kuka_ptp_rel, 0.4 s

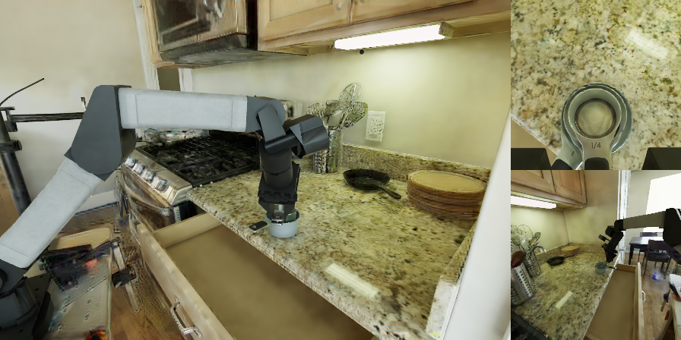R joints -17 136 130 -68 -32 -57, 500 -88 78, 39 43 -81, 71 -70 -3, 23. Camera 222 -498 361, 45 83 -33, 87 -48 -3

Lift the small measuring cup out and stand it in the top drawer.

PTP_REL {A1 -0.13, A2 0.35, A3 0.92, A4 -0.87, A5 -0.17, A6 0.15}
GRIP(0.0)
